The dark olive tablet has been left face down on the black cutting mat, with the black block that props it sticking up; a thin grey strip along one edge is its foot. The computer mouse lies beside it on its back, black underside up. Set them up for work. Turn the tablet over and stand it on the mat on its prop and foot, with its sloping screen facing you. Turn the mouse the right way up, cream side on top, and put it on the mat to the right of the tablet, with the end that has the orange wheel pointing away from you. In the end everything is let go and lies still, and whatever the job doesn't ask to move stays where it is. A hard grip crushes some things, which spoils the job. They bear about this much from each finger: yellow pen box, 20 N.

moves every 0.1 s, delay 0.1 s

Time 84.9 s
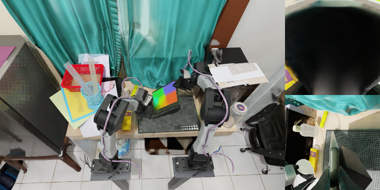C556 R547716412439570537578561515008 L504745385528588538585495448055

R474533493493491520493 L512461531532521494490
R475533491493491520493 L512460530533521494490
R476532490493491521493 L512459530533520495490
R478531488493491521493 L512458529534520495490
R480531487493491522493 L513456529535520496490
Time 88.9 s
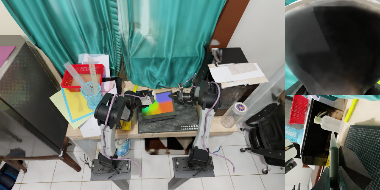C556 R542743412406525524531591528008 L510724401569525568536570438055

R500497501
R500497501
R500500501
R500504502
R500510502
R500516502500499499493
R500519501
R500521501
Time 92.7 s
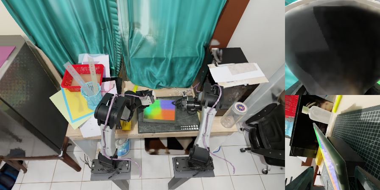C556 R550759405406525524531591529049 L510724401569525568536570438055

hold
hold
hold
hold
hold
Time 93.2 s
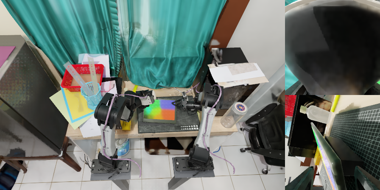C556 R550759405406525524532590528049 L510724401569525568536570438055

R500498500
R500498500
R500498500
R500498501
R504497501499503498508
R507496501498507496508
R513493503497512491511
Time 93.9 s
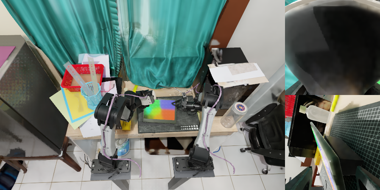C556 R550760404407526524532591526055 L510724401569525568536570438055

R521488511499516487507
R528483518501520484509
R531482518501522483506
R530480511500524484508
R530477506499524486506
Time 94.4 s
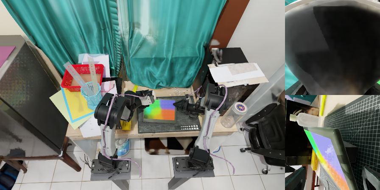C556 R555758400416540538546588510069 L510724401569525568536570438055

R528477505499523488500
R527478507500520489500
R521474507501516492500
R516469506501513496500
R509463505500510500500
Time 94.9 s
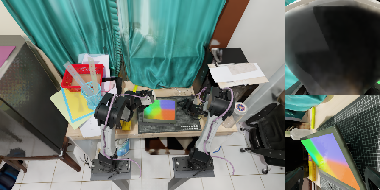C556 R561750397431550552555583494074 L510724401569525568536570438055

R503461504499508503500
R492469499495504506500
R483477494491501509500
R474485491487497511505
R467486490485494512505
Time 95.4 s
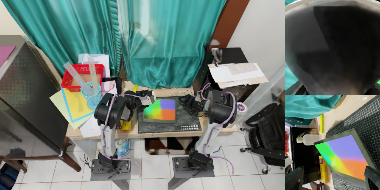C556 R560739397432549554550585486075 L510724401569525568536570438055

R464480493484493512500
R465474498484493511500
R465469500483493510500
R466467499482492510500
R468465499480492510500
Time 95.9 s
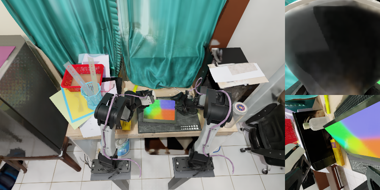C556 R545734394421549535541587470078 L510724401569525568536570438055

R470463498479493509500
R473463498477493509505
R474466495475493509505
R477469495474493508500
R478471493473494508500
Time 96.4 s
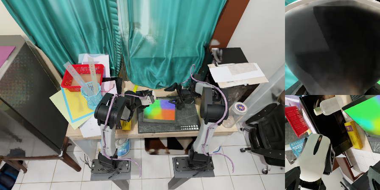C556 R534719396413547516536582457082 L510724401569525568536570438055

R480471492474494507500
R481470492475495506500
R487479492482496505500
R493489491487498503500
R497497491492499502500
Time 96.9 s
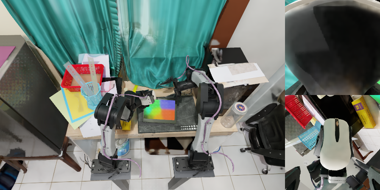C556 R527709396410543500535573440082 L510724401569525568536570438055

R499499496495499502500
R499499499498499502500
hold
hold
R499498502
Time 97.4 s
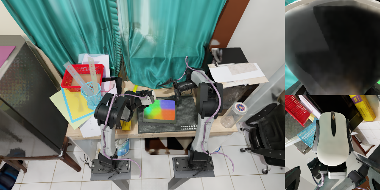C556 R527709394409542497534569436082 L510724401569525568536570438055

R499499502
R500500501
hold
hold
hold
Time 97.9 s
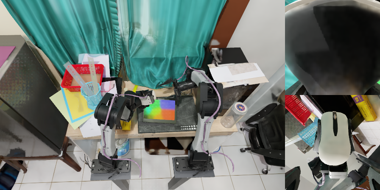C556 R527708395409541497534570437082 L510724401569525568536570438055

hold
R492504500500500499500 L500500500500500500504
R484507500
R475512499
R471515497
R472513499
R474508503502503499500
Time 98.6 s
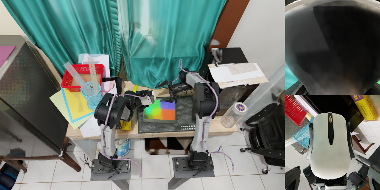C556 R519714393409541494535568435082 L510724401569525568536570438055

R479502505504503499500
R483498506505503499500
R489494505505503499500
R494493505505503499500
R498492504505502499494
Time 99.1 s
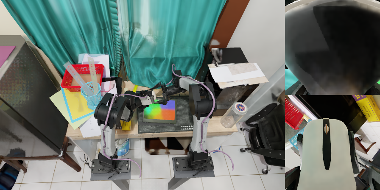C556 R511718393409541494535566434082 L510724401569525568536570438055

R500492503505502499494
R500492501505501498488
R500492500504501498488
R500492500504501498488
R500492499504501498488
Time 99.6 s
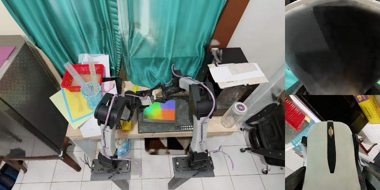C556 R511718394409541495534568434066 L510724401569526568536570438055

R501494499503501498488
R501497499502501499488
R500499499501500499494 L498503501
R500500499501500500494 L498504501
R500500499501500500494 L498503500499499501530
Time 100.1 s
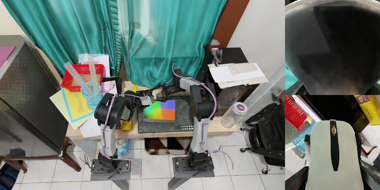C556 R511716394409542497534569436061 L511723401570524568536570438055

R500500499501500500504 L499503500499499501530
L499503500499500501518
R500497502 L500503499
R500497502 L500503499
R500497502 L501502498
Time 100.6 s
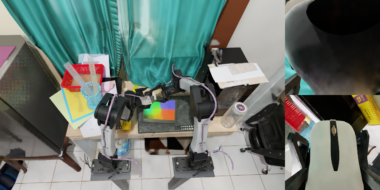C556 R511717393410543497535568436061 L510723402568525569536570439084

R500497502 L494499492
R500498502 L487496485
R500498501 L479493477
R500498501 L475492471
R504500500501500499500 L479494473
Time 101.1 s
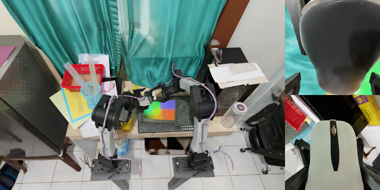C556 R511717394410543497535569436061 L505721398567525570537570439084

R508501499503500497500 L484497476
R514504497506501494500 L493502483498503500500
R520508495507502491500 L498505487498503500500
R527514494509503487500 L500506491498503500500
R530517496511503485500 L500506491
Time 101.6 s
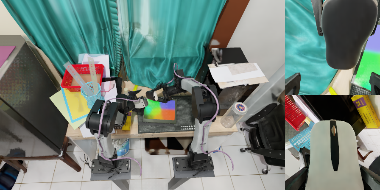C556 R514716393411546501537572441061 L500719394567524570537571440084

R534520496512502483500 L500506492
R536521496514502481500 L499506492
R539522496515502480500 L499504494
R541523496516502479500 L500502497
R543523497517502478500
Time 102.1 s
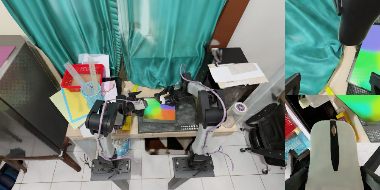C556 R526721390421561512548572451061 L500720392569525568536570438084

R544523498517501477500
R545524499518501477500
R546523500518501476500
R547524500518501476500
R547523501518501475500
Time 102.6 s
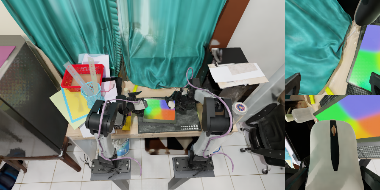C556 R542728386438573527564568464061 L500720392569525568536570438084

R547523503518500475500
R547523504518500475500
R547522506518500475500
R546522506518500475500
R545521508517499475500
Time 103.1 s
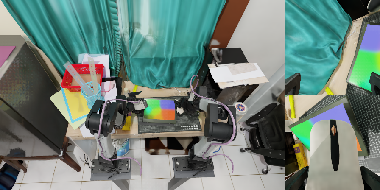C556 R557736384457580542580555476061 L500720392569525568536570438084

R544521510517499475500
R542522512516498475500
R539524513515498475500
R535529513513498476500
R533532513511497477500
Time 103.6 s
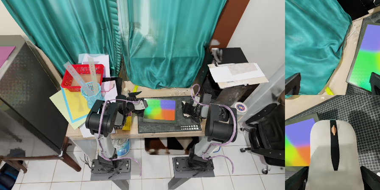C556 R571744385476580555592537487061 L500720392569525568536570438084

R530533513510497478500
R528531515511497479500
R524530515511497480500
R522530514510498481500
R520528514509498483500
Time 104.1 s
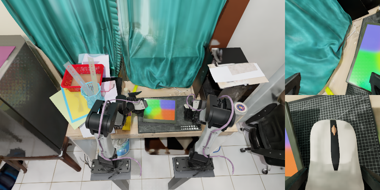C556 R577758387488578561598518497061 L500720392569525568536570438084

R517526513509499485500
R514517511507500488500
R512515509506501490500
R511514508505501492500
R509518506504502493500
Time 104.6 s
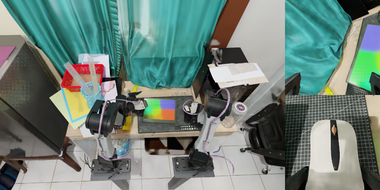C556 R581766389495575565600506501061 L500720392569525568536570438084

R508515504502502495500
R508511505503503495500
R508509506503503496500
R507513504502503496500
R506516501501502497500
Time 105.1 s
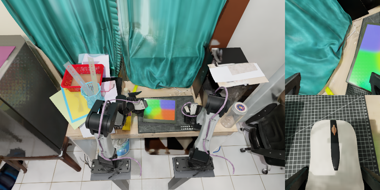C556 R582771390497574567600503502061 L500720392569525568536570438084

R506513501500502497500
R506512501501502497500
R505511502501503497500
R505511500500503498500
R505510499499503498500
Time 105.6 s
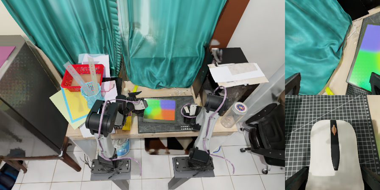C556 R582773391497574568600502502061 L500720392569525568536570438084

R505508499500503498500
R505507499500503498500
R505508498500503498500
R504509498499503498500
R504507498499503499500
